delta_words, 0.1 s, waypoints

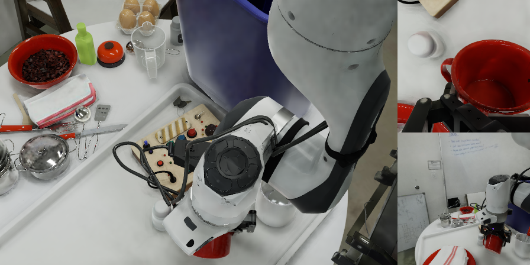R 21 829 362, -6 98 19, 100 7 -5, 82. Camera 914, 0 82 57, 100 0 0

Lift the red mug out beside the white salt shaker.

R right 7 up 1 near 18 tipnear 12 cw 3 tipright 1 close 41
